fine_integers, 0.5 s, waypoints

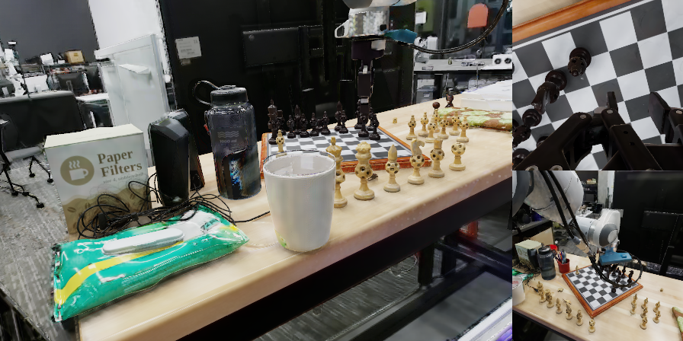R 517 -75 118, 1 2 -100, -62 79 1, 36. Camera -72 584 266, 83 -46 -33, -51 -85 -9
51721,-7455,11778,-10200,29535,226,3617

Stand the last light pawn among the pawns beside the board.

58705,12452,11419,-10705,29550,70,3536
